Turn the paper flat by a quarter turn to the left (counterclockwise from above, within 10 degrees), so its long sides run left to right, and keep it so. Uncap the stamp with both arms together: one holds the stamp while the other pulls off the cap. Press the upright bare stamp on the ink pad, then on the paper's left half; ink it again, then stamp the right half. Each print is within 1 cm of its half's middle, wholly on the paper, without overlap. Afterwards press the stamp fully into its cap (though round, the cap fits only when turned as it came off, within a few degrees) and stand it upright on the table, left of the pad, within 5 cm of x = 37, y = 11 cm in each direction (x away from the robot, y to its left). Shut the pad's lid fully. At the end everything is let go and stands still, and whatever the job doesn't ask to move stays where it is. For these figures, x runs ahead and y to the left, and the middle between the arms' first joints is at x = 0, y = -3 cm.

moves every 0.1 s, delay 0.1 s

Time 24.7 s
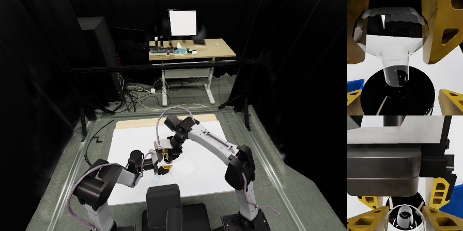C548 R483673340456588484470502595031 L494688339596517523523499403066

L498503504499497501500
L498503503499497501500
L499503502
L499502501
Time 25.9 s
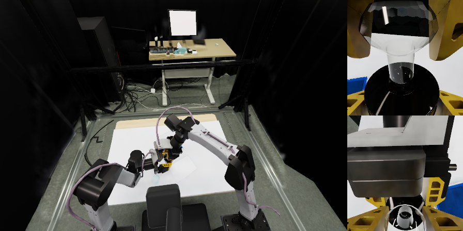C548 R483673340456589485470502595031 L493688340595518525526499403053

L499500500500500500460
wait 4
L500503500
L500505500499500500490
L500508500498500500490
L500510500497500500490
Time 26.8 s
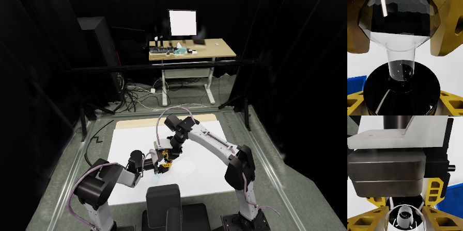C548 R483673340456589485470502595031 L493691340595519525526497404053

L500510500497500500490
L500510500497500500490
L500510500498500500490
L500510501498500500490
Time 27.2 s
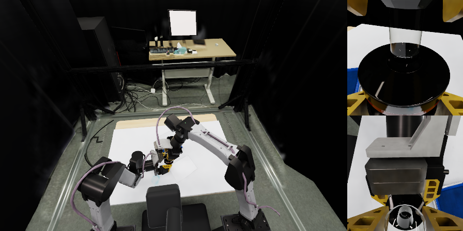C548 R484673340456589484470502595031 L493695340595521524526492404053

L500510501497500500490
L500510502497500500490
L500509502498500500490
L501508502498500500490
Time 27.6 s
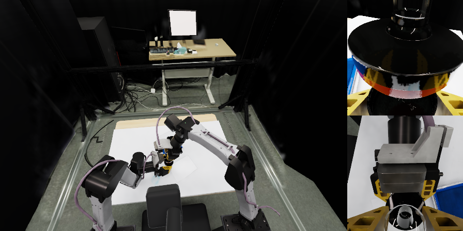C548 R483673340456589484470502595031 L493700339594524523527488404053

L501503503
L501499503
L501497503
L501497503
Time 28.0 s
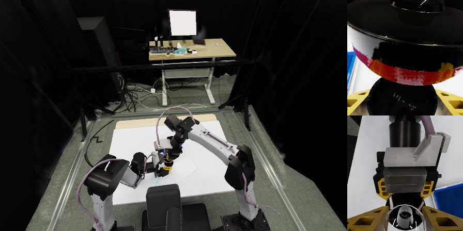C548 R483673340456589484470502595031 L493701340594524523527487405053

L501497502
L501497503
L500498502
hold
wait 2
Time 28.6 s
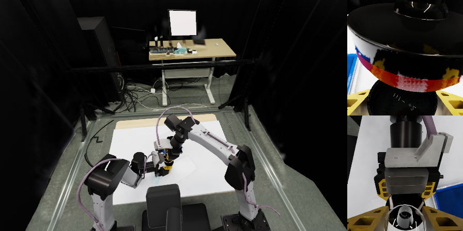C548 R483673340456589484470502595031 L493700340594523523527487404053

R501506511500510499490 L483496499500493501490
R502512523500519499490 L466492499499485503490
R505519531499527498490 L451489498498478505490
R510523533497531496490 L446482501499474506490
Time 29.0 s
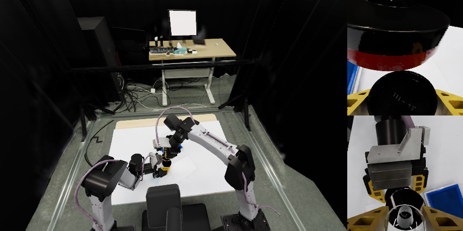C548 R480674344452587491480500598031 L486699339591526532536486408053

R514523537497534496490 L445484501499473507490
R515524539497536496490 L444487501499473507490
R516527538496536495490 L443489501499473508490
R515528538496536495490 L443489500499473508490
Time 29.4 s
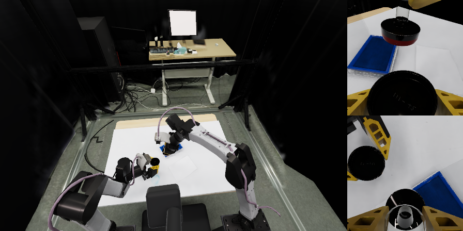C548 R481678358450586508515500599031 L467694339575534556563487424053

R515535540496535495490 L443489499500473508490
R517544542495534494490 L443489498501473508490
R518550539495525493490 L443492497500473509490
R517550536496517494490 L442493496499474509490
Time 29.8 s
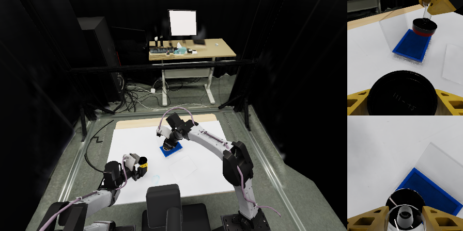C548 R483688369455588517540503591031 L450689339555539574582490444053

R513541527499510495490 L442492497499474509490
R509530519501507497490 L442493496499474509490
R506517512502505498490 L460495497500482508490
R508515507500504497490 L477497499501490506490
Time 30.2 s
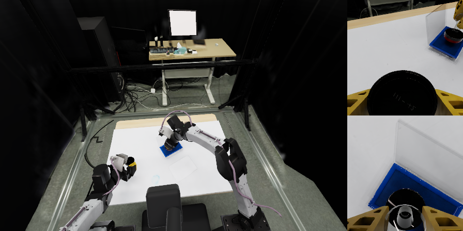C548 R483694374456587520544502590031 L435687338536544583593493463053

R510517504499503495490 L489500499501495505490
R510517503499503495490 L492500499501497504490
R510517504499503496490 L494500498501498503490
R510517503499503496490 L495500498501498503490
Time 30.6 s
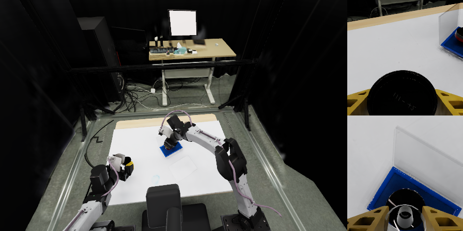C548 R484694374456587520545502589031 L434687339532544584594495466053

R509516503499503496490 L496501498
R507511503499503497490 L497503498
R504505502 L499504498
L499504498
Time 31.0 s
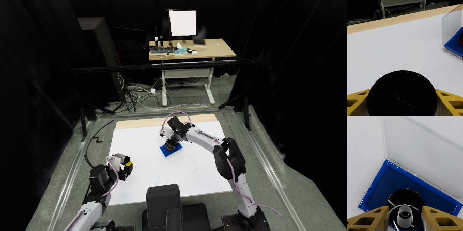C548 R486698375460589520547501588031 L433686339530544585595498467053

L500504498
R500498500 L501504498
R499498500 L501503498
R499498500
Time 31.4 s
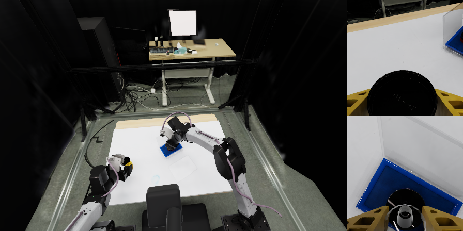C548 R486699375460589520547501588031 L432687338530544585595498468053

R500498500
R500498500
R500498500
R499498500
R499498500
R499498500
R499498500
R499498500
R499498500
R499498500
R499498500
R502500500
R505501500
R505503500
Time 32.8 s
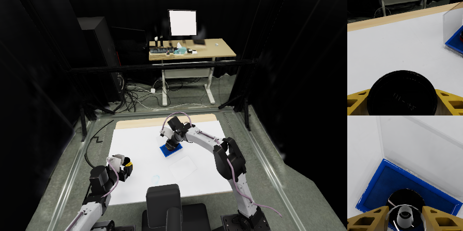C548 R486699375460589521548501588031 L432687338530544584595498468053

R504503499
R501501500
R502503498500498500490
R503506497499498499490
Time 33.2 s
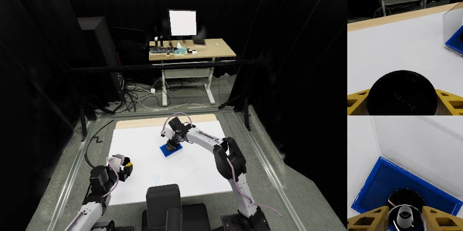C548 R487700376460589521548501588031 L432687338530544584595498468053

R503509497498498498490
R504513495497499497490
R505515495496499497490
R505516494496499496490
R506519493495498496490
R506521493495498495490
R507524492494499495490
R507525492494499495490
R507525492494499495490
R507525492494498495490
R507525492494498495490
R506525492494499495490
R506525493494499495490
R506525493494499495490
R506524493495499495490
R506524493495499495490
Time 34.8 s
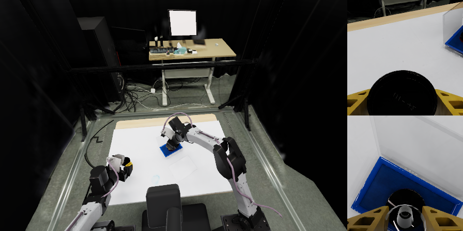C548 R487700376459589520548502588031 L432687338530544584595498468053

R504513495497499497490
R502502498500499499490
R501487499
R501474499501499500490
R502463489
R502455481504499502490
R505459463505499503490
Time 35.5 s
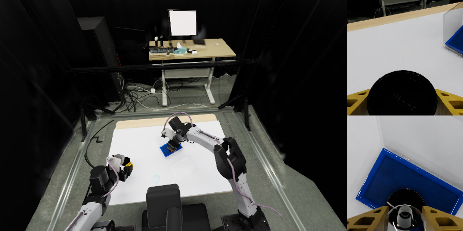C548 R491698371463591517548504588031 L432687338530544584595498468053

R508467452506499504490
R507480442505499503490
R508489440503500502490
R509496445503501501490
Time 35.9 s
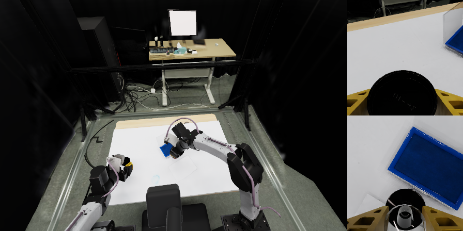C548 R495695351461591517546503589031 L432687338530544584595498468053

R509498452503502502490
R507504464504502502490
R505509473504503502490
R502511485503503502490
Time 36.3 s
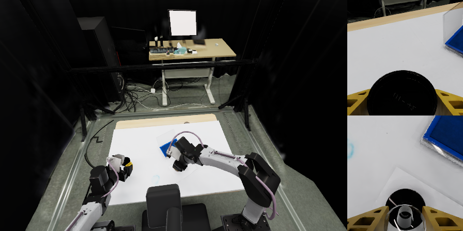C548 R498700340460590518546503589031 L432687338530544584595498468053

R501509492502502501490
R498499499503502502490
R497495500503501502490
R497494500503501501490
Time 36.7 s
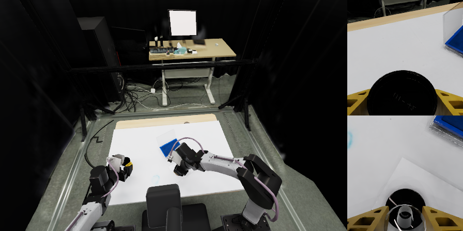C548 R499704338460590518547503588031 L432687338530544584595498468053

R497494499
R497494500
R497494499
R498494500
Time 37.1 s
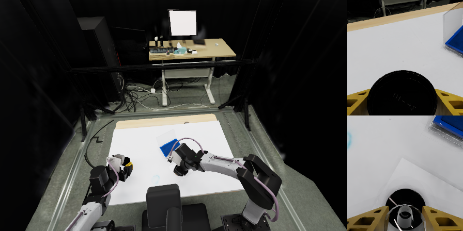C548 R498704338461590520548501588031 L432687338530544584595498468053

R498494500
R499494501
R499495501
R499496501
